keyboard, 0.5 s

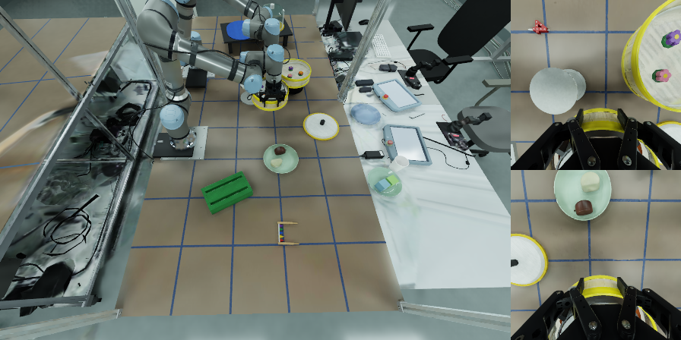R 82 825 886, -1 100 0, -100 -1 -2, 71. L 78 826 1116, -1 100 2, 100 1 2, 71. Camera 998, -1 87 49, 100 1 0

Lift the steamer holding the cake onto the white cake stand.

R> a7 w9 x1 L> a7 w8 x1
